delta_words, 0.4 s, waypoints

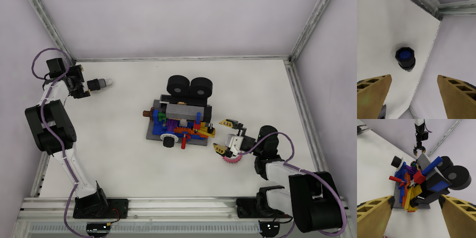R 137 828 404, -87 16 46, 27 -62 74, 79. L -439 855 687, 9 73 68, -20 -66 73, 84. Camera 966, -2 87 49, 100 2 0

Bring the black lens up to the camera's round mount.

R near 1 tipaway 1 cw 1 open 1 L right 2 down 30 near 6 tipnear 3 tipright 1 open 1
